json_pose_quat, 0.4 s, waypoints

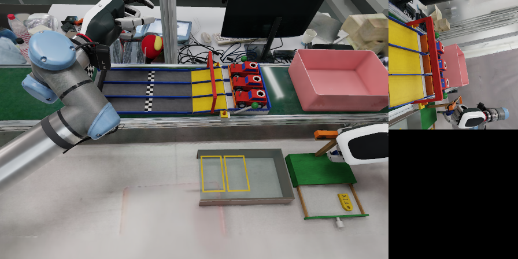R 467 -607 182, 20 -36 -91, 3 93 -36, 65, tips -19 101 199, -15 179 200, -17 126 121, -38 126 106, -58 118 91. L 811 42 466, 5 -99 15, 100 5 0, 53, tips 6 102 197, 2 169 198, 8 123 121, 30 123 107, 51 116 93. Camera 183 -26 823, 52 -8 -85, -7 -100 5
{"right": {"position": [0.467, -0.607, 0.182], "rotation": [0.099, -0.005, 0.978, -0.182], "gripper": 0.065, "thumb": [-0.019, 0.101, 0.199], "index": [-0.015, 0.179, 0.200], "middle": [-0.017, 0.126, 0.121], "ring": [-0.038, 0.126, 0.106], "little": [-0.058, 0.118, 0.091]}, "left": {"position": [0.811, 0.042, 0.466], "rotation": [0.549, 0.447, 0.472, -0.525], "gripper": 0.053, "thumb": [0.006, 0.102, 0.197], "index": [0.002, 0.169, 0.198], "middle": [0.008, 0.123, 0.121], "ring": [0.030, 0.123, 0.107], "little": [0.051, 0.116, 0.093]}}

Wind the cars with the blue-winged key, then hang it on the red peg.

{"right": {"position": [0.470, -0.607, 0.181], "rotation": [0.114, -0.010, 0.978, -0.177], "gripper": 0.019}, "left": {"rotation": [0.549, 0.448, 0.472, -0.525], "gripper": 0.058, "thumb": [0.006, 0.103, 0.197], "index": [0.003, 0.168, 0.198]}}
